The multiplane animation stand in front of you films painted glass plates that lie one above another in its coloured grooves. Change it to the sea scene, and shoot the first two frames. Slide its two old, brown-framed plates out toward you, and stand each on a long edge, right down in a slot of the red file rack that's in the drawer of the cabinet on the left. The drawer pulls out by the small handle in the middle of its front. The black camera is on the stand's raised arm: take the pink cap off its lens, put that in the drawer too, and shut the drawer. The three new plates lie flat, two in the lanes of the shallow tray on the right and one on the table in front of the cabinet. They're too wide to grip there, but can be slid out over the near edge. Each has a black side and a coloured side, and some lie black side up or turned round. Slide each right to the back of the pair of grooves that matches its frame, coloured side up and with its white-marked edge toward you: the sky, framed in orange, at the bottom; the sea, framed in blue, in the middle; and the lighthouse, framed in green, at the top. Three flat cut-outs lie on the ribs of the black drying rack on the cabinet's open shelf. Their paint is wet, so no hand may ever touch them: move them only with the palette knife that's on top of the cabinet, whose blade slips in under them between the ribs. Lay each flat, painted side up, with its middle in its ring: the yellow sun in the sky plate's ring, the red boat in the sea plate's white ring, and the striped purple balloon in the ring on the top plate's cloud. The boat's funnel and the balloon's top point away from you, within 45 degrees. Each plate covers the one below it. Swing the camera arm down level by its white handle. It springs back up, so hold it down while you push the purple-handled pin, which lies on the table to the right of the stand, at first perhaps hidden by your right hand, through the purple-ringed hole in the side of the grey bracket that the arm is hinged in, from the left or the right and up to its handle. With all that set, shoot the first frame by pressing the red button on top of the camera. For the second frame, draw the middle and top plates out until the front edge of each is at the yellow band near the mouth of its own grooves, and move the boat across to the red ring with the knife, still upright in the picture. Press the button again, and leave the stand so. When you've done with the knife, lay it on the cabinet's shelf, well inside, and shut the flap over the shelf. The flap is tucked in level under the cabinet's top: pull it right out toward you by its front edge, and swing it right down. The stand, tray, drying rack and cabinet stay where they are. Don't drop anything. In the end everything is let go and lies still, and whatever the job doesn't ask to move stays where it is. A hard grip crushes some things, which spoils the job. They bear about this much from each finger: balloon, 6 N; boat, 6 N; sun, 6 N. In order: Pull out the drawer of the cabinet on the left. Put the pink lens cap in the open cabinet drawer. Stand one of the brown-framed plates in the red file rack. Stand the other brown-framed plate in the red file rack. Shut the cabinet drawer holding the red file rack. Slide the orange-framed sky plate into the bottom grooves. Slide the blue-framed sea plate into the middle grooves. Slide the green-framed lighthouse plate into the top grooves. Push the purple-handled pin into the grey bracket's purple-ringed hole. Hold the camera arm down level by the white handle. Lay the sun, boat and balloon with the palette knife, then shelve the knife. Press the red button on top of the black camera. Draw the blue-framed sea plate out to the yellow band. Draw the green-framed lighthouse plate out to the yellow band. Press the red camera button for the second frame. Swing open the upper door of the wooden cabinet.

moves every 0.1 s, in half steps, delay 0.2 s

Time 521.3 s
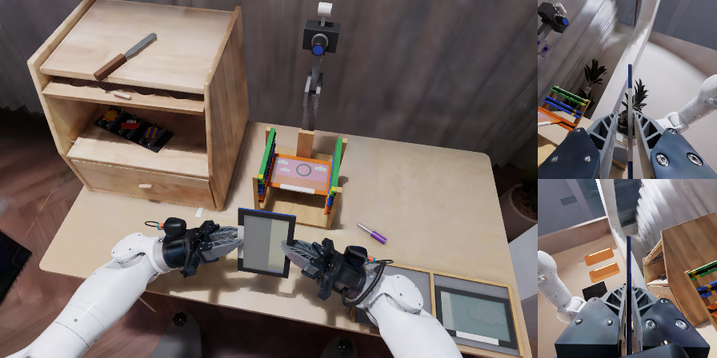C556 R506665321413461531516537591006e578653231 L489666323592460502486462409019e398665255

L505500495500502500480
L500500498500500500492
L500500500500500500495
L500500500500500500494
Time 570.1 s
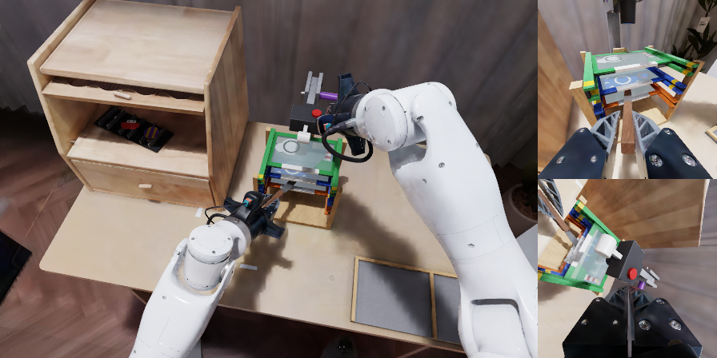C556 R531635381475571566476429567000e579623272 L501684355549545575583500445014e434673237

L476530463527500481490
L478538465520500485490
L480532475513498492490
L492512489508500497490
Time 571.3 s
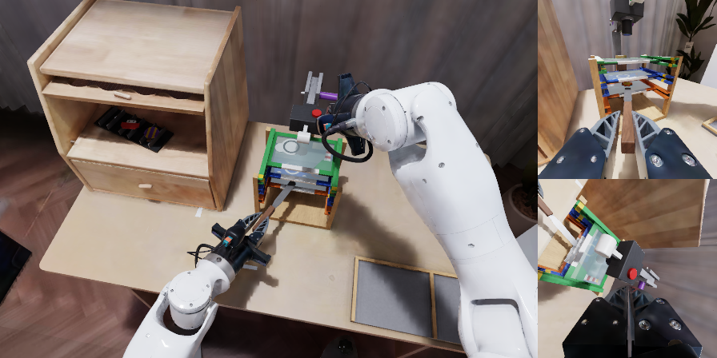C556 R531635381475571566476429567000e579623272 L497689348553525581583501445014e426671222

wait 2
L487498482
L476496463502500498490
L450482439
L431470422504500497490
L411446427506502497490
L405430437506504497490
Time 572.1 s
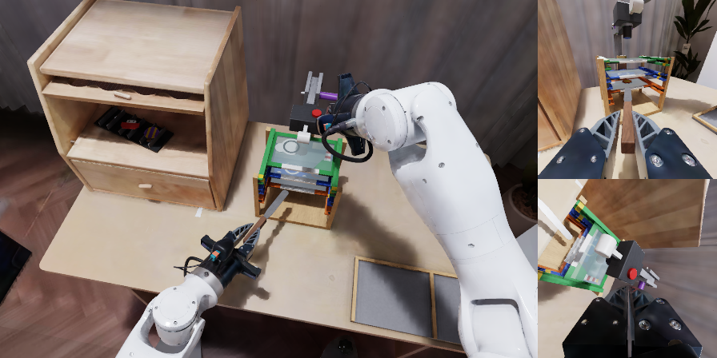C556 R531635381475571566476429567000e579623272 L488687336554523581583500445014e420666213

L385428466508502497490
L374444486
L363462514504496501490
L361472529504494501490
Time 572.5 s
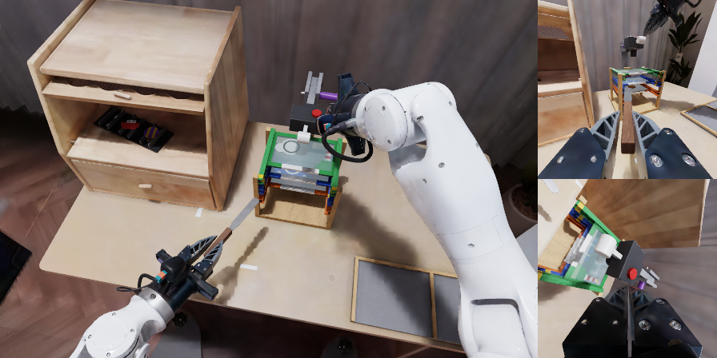C556 R531635381475571566476429567000e579623272 L466675327557519580582498442014e407657201

L361486541504494501490
L362492547502492502490
L363494555502492502490
L365496556502492502490
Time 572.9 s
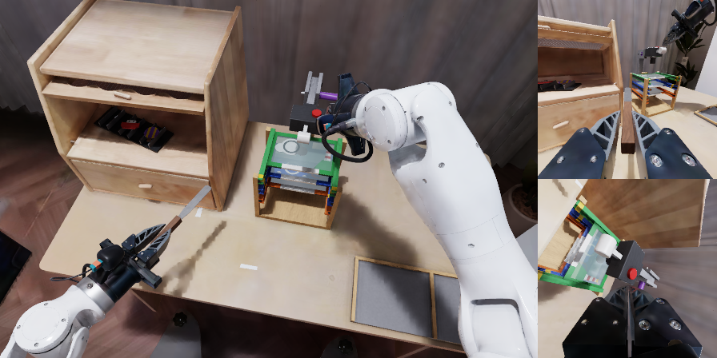C556 R531635381475571566476429567000e579623272 L439671334554517582584499445014e399654203

L364498559500492502490
L366496558500492502490
L364494559502492502490
L365496556502492500490
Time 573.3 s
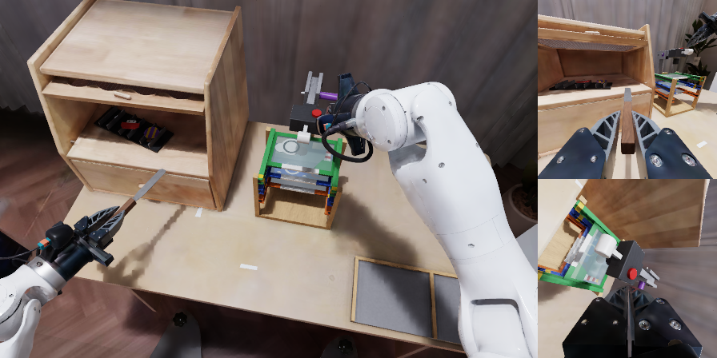C556 R531635381475571566476429567000e579623272 L409670347550517585586500449014e390655214

L379500556502492500490
L396502558500492500490
L445508562
L488514565
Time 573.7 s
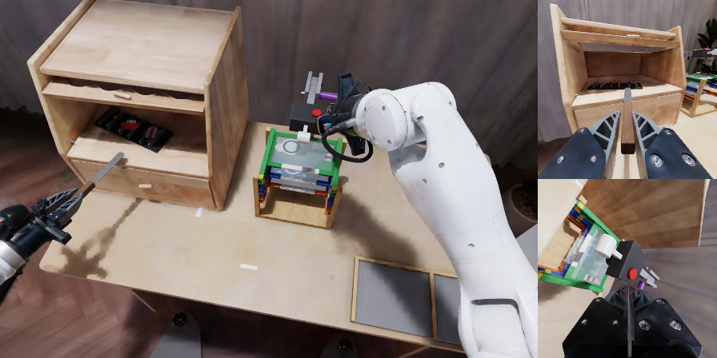C556 R531635381475571566476429567000e579623272 L388671356546516587588500453014e384655225

L515518552
L514512538
L509506519
L503500508
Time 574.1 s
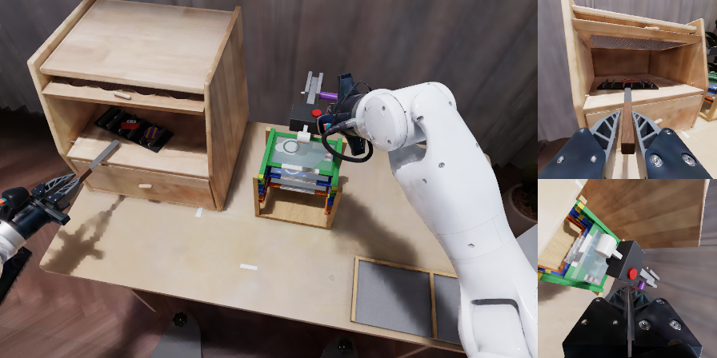C556 R531635381475571566476429567000e579623272 L388673367546517587589500454014e382655234

hold
L501498504
hold
hold
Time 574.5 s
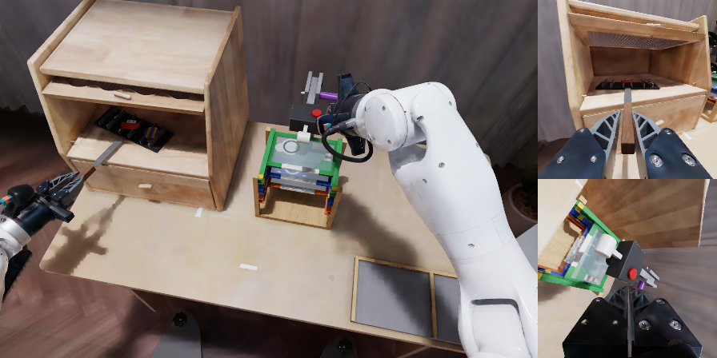C556 R531635381475571566476429567000e579623272 L388673368546517587589500454014e382656236

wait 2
L508498511
L513496520
L522496535
L524498547
L523496541
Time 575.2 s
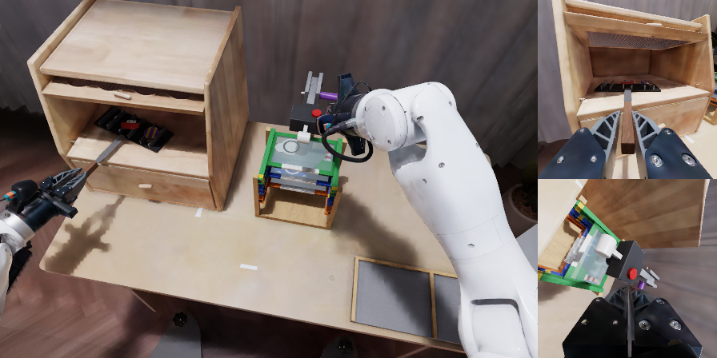C556 R531635381475571566476429567000e579623272 L391673373545516588589500454014e383656240

L517494532
L511490516
L505482505
L502480500
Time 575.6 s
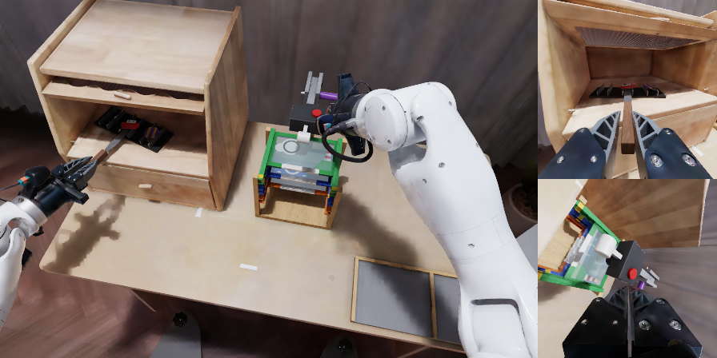C556 R531635381475571566476429567000e579623272 L394672378546517587589500454014e383657245

L498480500
L498490498
L500496498
hold
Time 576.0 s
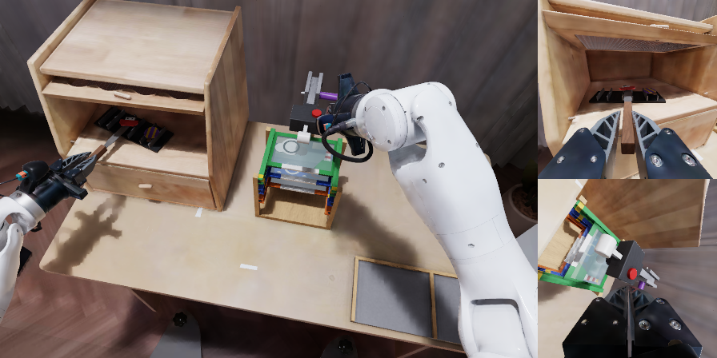C556 R531635381475571566476429567000e579623272 L394668379546516587589500454014e383656245

hold
L493496485
L485494470
L476486449
L469482436
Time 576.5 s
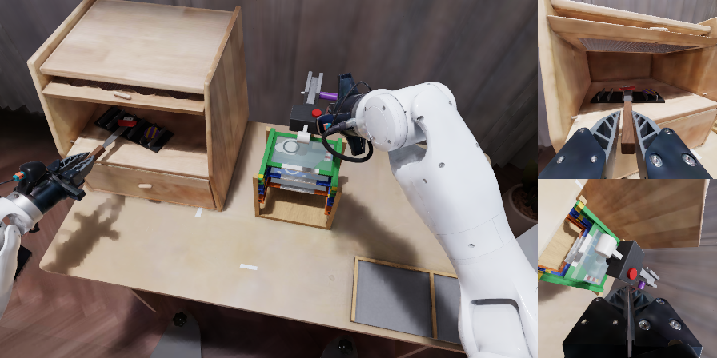C556 R531635381475571566476429567000e579623272 L392667374546517587589500454014e382656240

L485482434
L502484437
L539488443502504500490
L567492449502506500490
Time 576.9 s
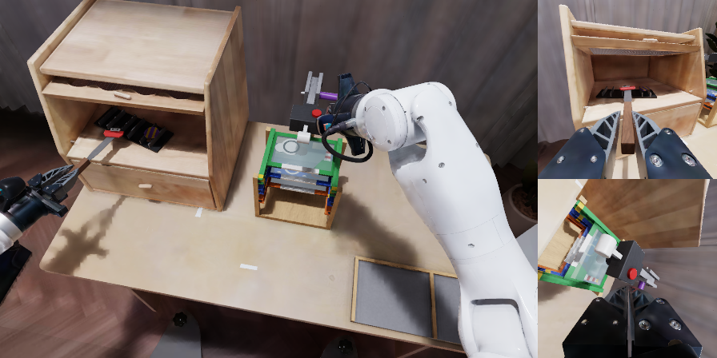C556 R531635381475571566476429567000e579623272 L390665363545517587589500454014e383655231

L583496452500508500490
L585494452500508500490
L587496451500508500490
L589498451500508500490
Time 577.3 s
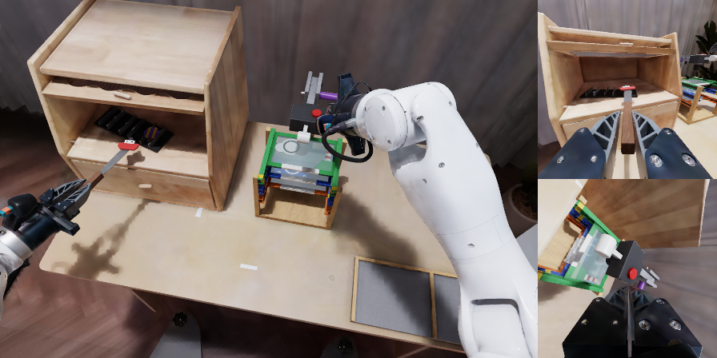C556 R531635381475571566476429567000e579623272 L404664353549516586587500450014e387656220

L590498453500508500490
L592498453500508500490
L592500455500508498490
L592500455500508498490
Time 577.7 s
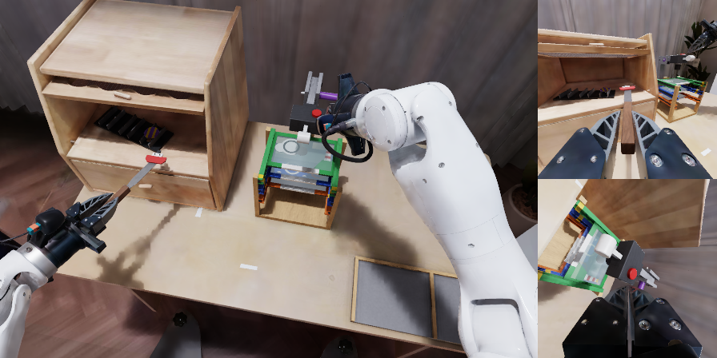C556 R531635381475571566476429567000e579623272 L424664343554516583584501445014e394656210

L592502457500506500490
L595504458500506500490
L595506462500508498490
L595508464500508498490
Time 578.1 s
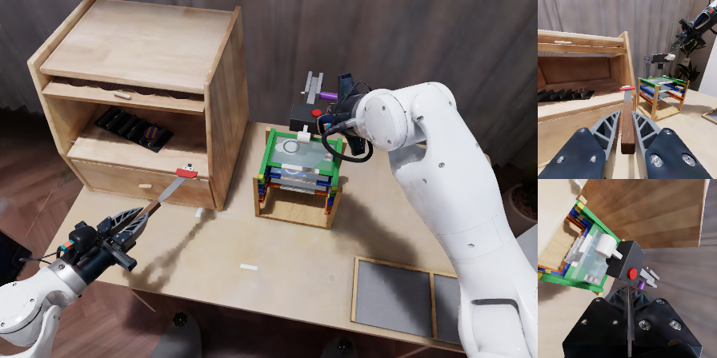C556 R531635381475571566476429567000e579623272 L442665335557517581582501442014e399655204

L596512466500506498490
L598514468
L597518474500504498490
L598520478499506496490
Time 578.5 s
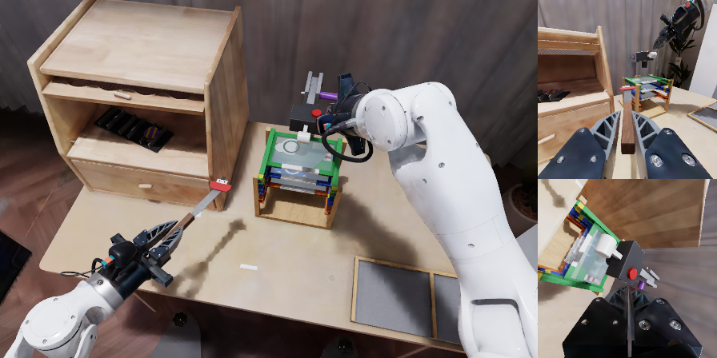C556 R531635381475571566476429567000e579623272 L460668329559517579580501440014e404656201

L597522484
L598526490
L592526503498500498490
L585526514
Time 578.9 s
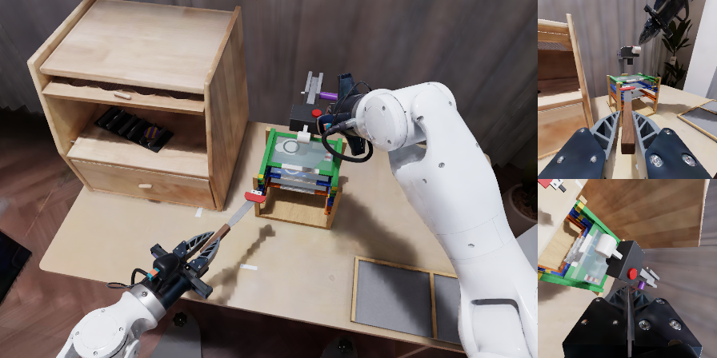C556 R531635381475571566476429567000e579623272 L477672327560516578579501439014e410659203

L558522533498496500490
L534518549496494503490
L514510559496492503490
L503506558496492503490
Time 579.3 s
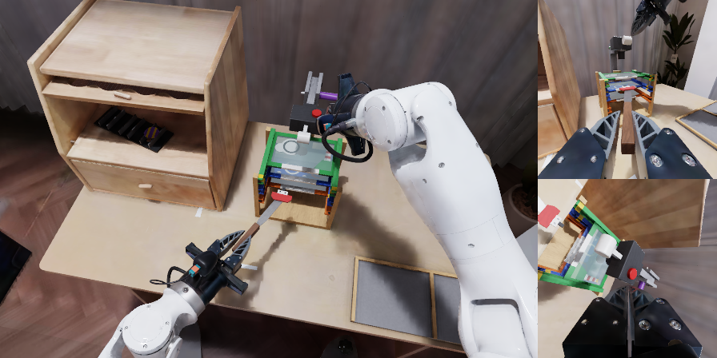C556 R531635381475571566476429567000e579623272 L489677333558519579581500441014e418665209

L499506543496494503490
L497504531
L499502516
L499500506
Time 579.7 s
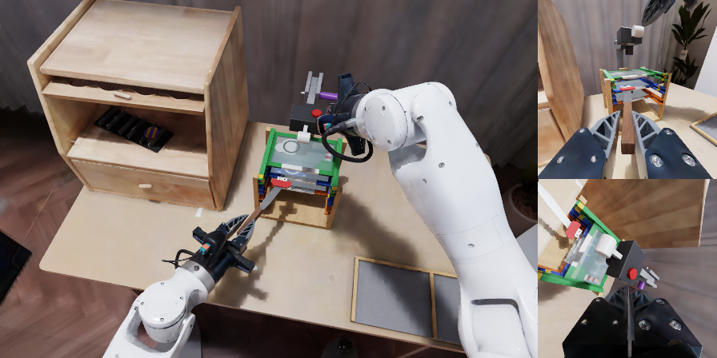C556 R531635381475571566476429567000e579623272 L489678342554521581583500444014e422668216

hold
hold
L510496513496498501490
L520492523494498503490
L533482539493500505490
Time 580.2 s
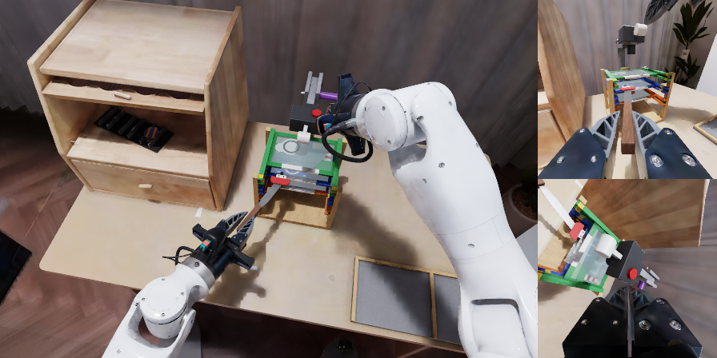C556 R531635381475571566476429567000e579623272 L489679344553523581584500445014e424670220

L538484548487500508490
L535480543487500508490
L527482530489502508490
L515488518489502508490
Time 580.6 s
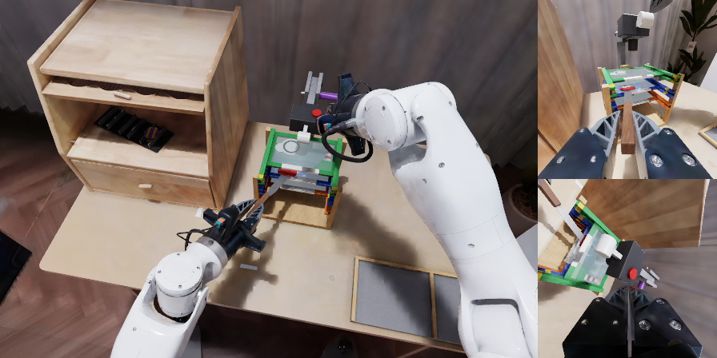C556 R531635381475571566476429567000e579623272 L495676352551533579584500446014e430672229

L510488511489500508490
L507492505495500505490
L504496501
L496500490
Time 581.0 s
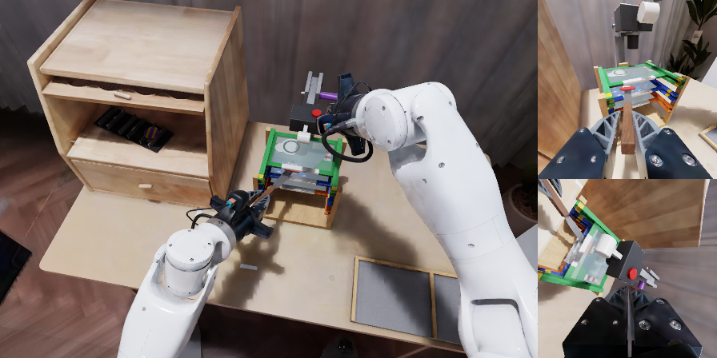C556 R531635381475571566476429567000e579623272 L497674355550541577584500445014e432673236

L489500480
L483500472
L483498472
L483500470
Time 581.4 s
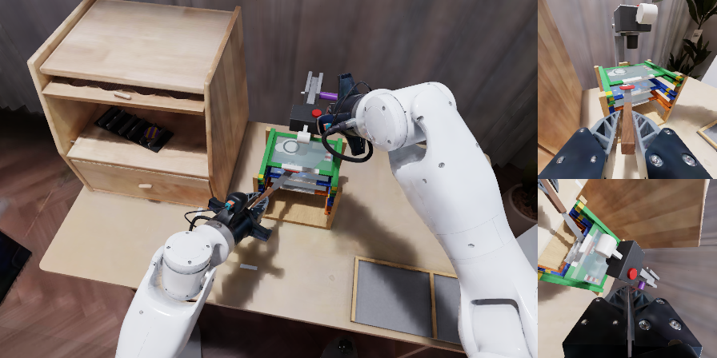C556 R531635381475571566476429567000e579623272 L495674351550541577584501445014e431673233

L481502471502500498490
L478512467513500490490
L476520463522500484490e476478415
L476530467516500489490
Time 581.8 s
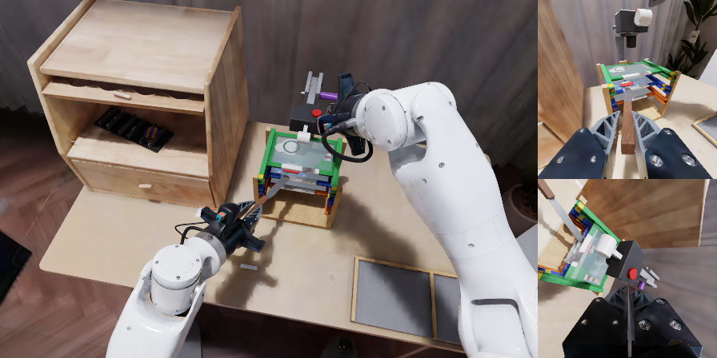C556 R531635381475571566476429567000e579623272 L492673346552535578583500445014e427672226

L484524478509500494490
L492512489
L497508494
hold
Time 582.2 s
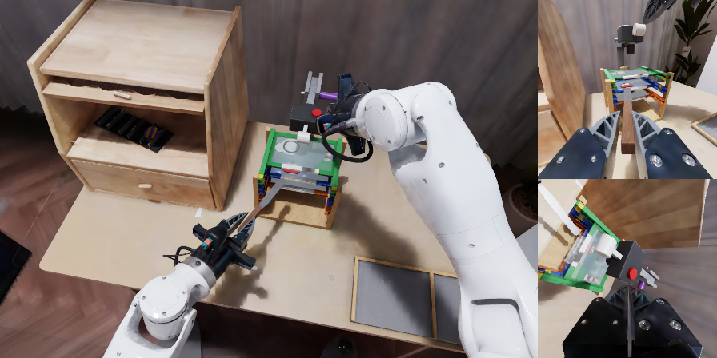C556 R531635381475571566476429567000e579623272 L489678341553525581583501445014e424668216

hold
L485498482504500497490
L470494466506500497490
L454496441508502497490
L445492422512504496490
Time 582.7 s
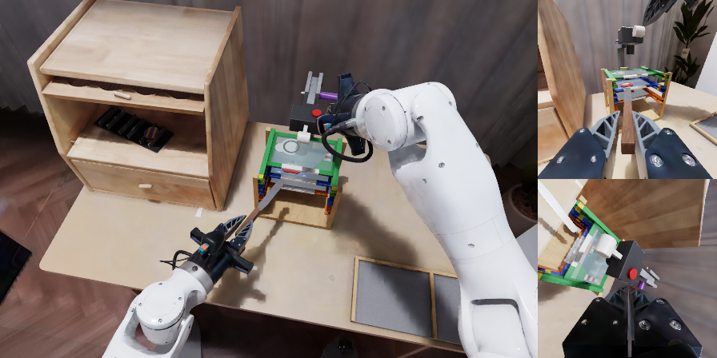C556 R531635381475571566476429567000e579623272 L486677338553522582584501445014e421665211

L419496436510502496490
L399492462508500497490
L372490499506496501490
L362490523502494502490
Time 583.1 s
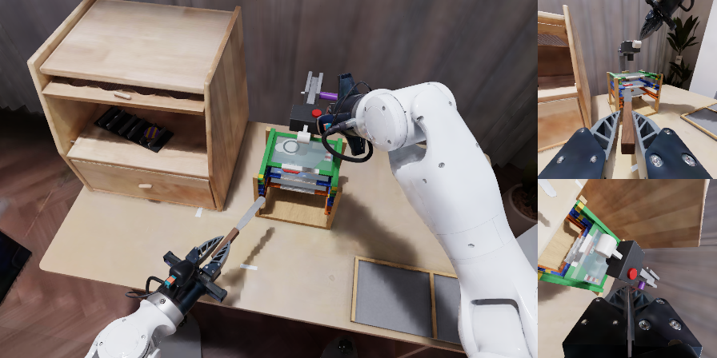C556 R531635381475571566476429567000e579623272 L471675326556514582583501444014e411657199

L357488540500492502490
L357492546498492502490
L359490553500492502490
L359488555500492502490
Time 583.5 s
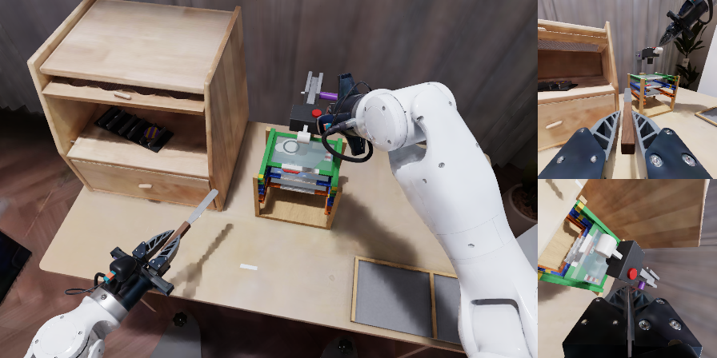C556 R531635381475571566476429567000e579623272 L443673332553514584585500447014e402653200

L359490555498492502490
L359488555498492502490
L373490555498492502490
L387494555498492502490
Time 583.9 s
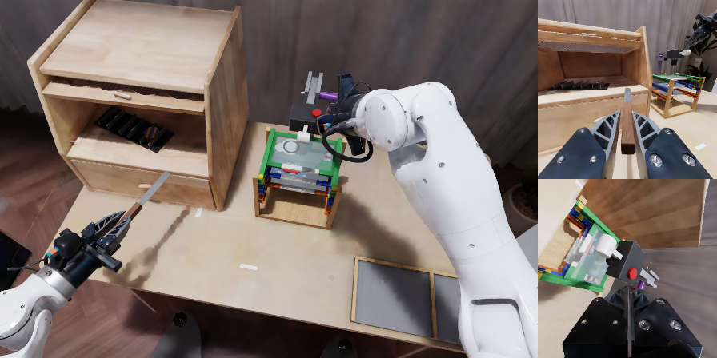C556 R531635381475571566476429567000e579623272 L413671344548515586587500451014e393654210

L437504561
L478512566
L511516553
L517516540
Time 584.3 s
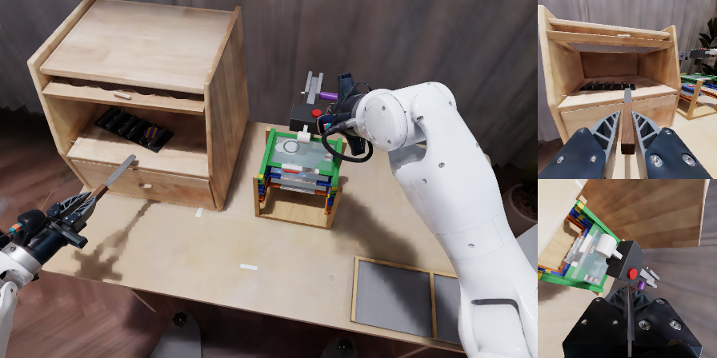C556 R531635381475571566476429567000e579623272 L402671356545515588589501454014e388656220

L513510520
L505504505
hold
hold
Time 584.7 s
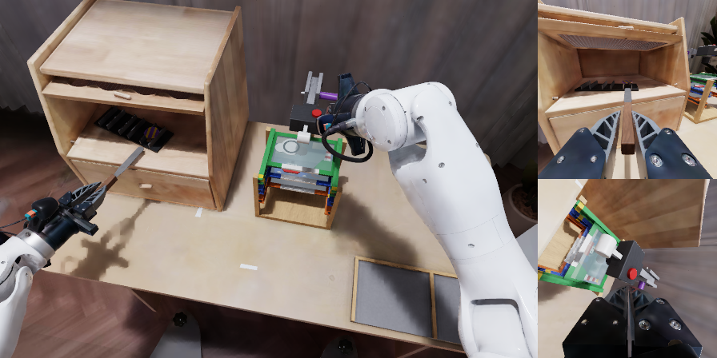C556 R531635381475571566476429567000e579623272 L404673360546515588589501454014e387658225

L506500513
L512500524
L521496539
L526498548
L525496544
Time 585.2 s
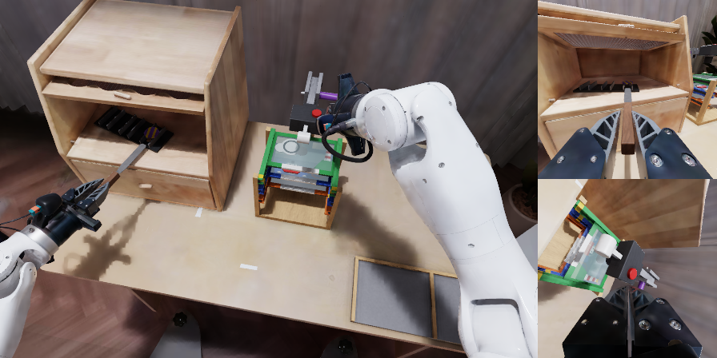C556 R531635381475571566476429567000e579623272 L406673365545516588589501454014e387659230

L520494535
L511488518
L505480507
L502478502
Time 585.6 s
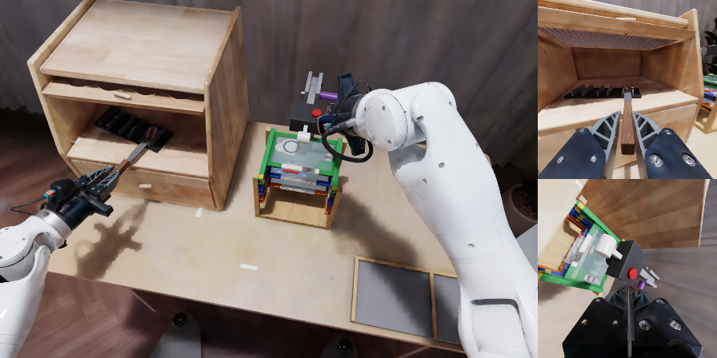C556 R531635381475571566476429567000e579623272 L409672371545516588589500454014e388660235

L500476502
L500486500
L500492500
hold
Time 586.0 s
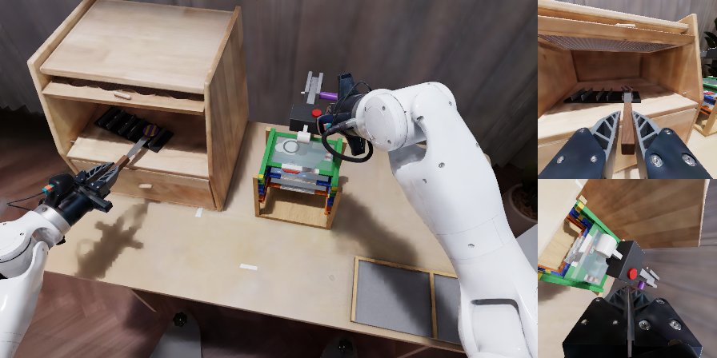C556 R531635381475571566476429567000e579623272 L410668371546516588589501454014e387660235

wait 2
L492494485
L485492472
L476488449
L469482434
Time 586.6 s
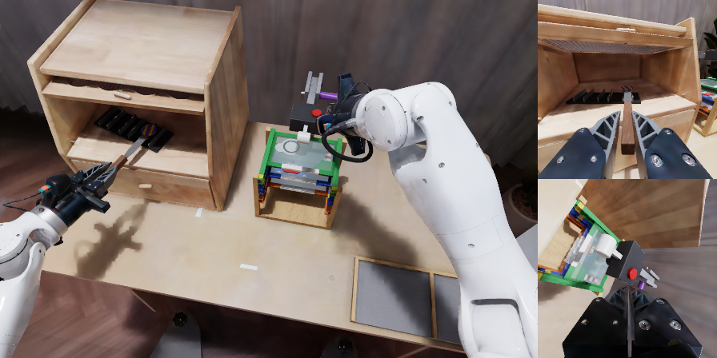C556 R531635381475571566476429567000e579623272 L408668369545516588589501454014e387659232

L483476434
L500474439
L540472447500506500490
L566470455500508500490
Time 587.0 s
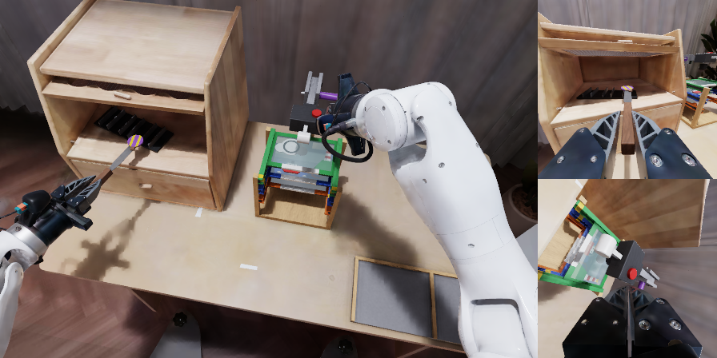C556 R531635381475571566476429567000e579623272 L405664356545516588589501454014e388657221

L583464460502508500490
L587468461500508500490
L591470463500510500490
L591470463502510500490
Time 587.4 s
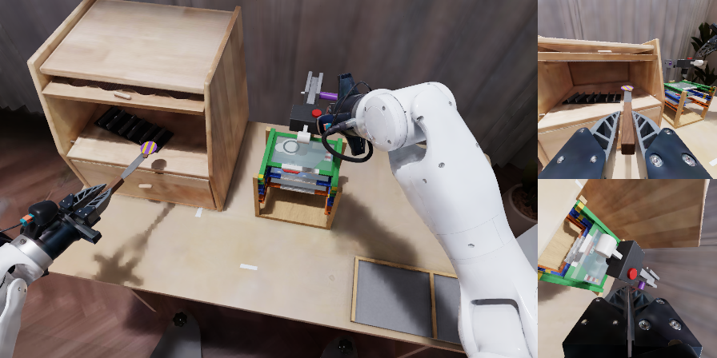C556 R531635381475571566476429567000e579623272 L419658347550516585586500450014e391656214

L593474464500508500490
L596478468500508500490
L601484471502506498490
L601492475
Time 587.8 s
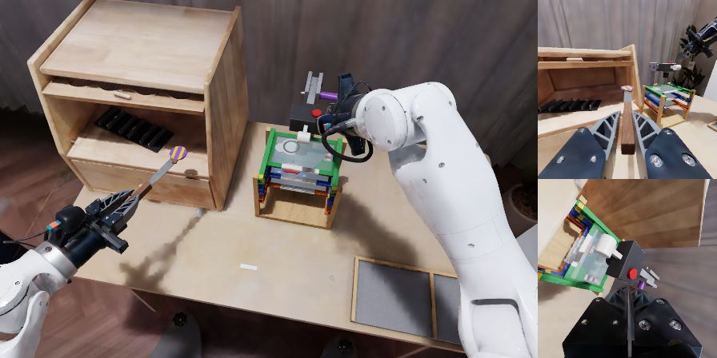C556 R531635381475571566476429567000e579623272 L439652340554516583584501445014e395656210

L605500483
L604504489500500498490
L603514497500498498490
L604522503500496498490e533530527
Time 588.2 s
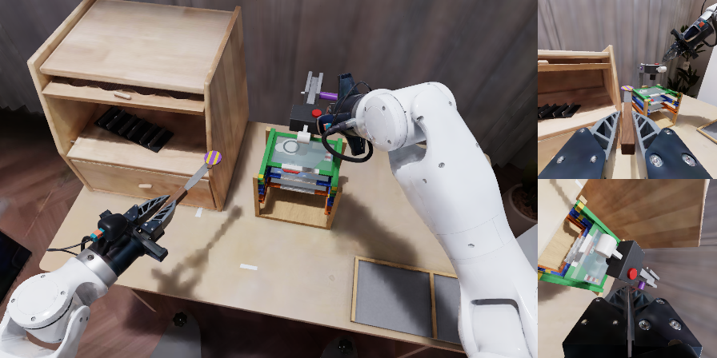C556 R531635381475571566476429567000e579623272 L456653338553516583584501446014e400659210

L601532508500494498490
L599536510500494498490
L591536510498494498490
L582534509498496498490
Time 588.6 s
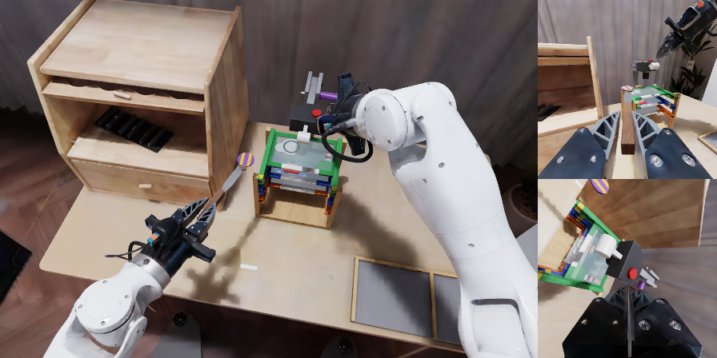C556 R531635381475571566476429567000e579623272 L477659340548516586587501452014e409665216

L562530506496496501490
L545526505
L527518502494498501490
L512518498492498503490
